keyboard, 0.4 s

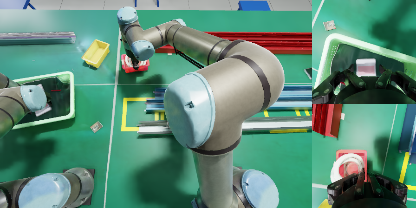R -97 708 508, 0 100 0, 18 -1 -98, 8. L -519 672 253, 0 100 0, -88 0 -48, 87. Camera 755, 2 93 38, 100 -2 0

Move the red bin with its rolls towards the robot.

R> r19 s1 x8 L> r15 w2
